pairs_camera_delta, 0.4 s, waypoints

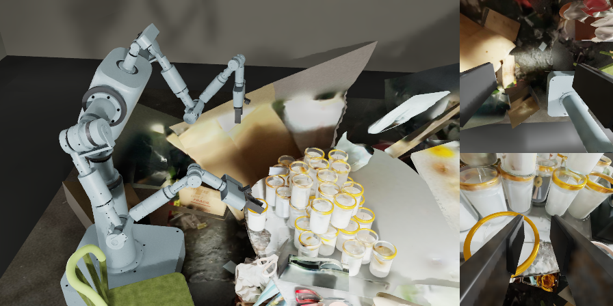R 116 214 1796, 81 49 33, 8 46 -88, 30. L 45 -186 2333, -1 84 54, -12 53 -84, 88. Camera 1325, 0 -83 -56

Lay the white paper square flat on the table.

R: position x=-12 y=-21 z=-17 rotation rx=+5.7 ry=-1.0 rz=+1.6 grip=+41 | L: position x=+0 y=+0 z=+0 rotation rx=+0.0 ry=+0.0 rz=+0.0
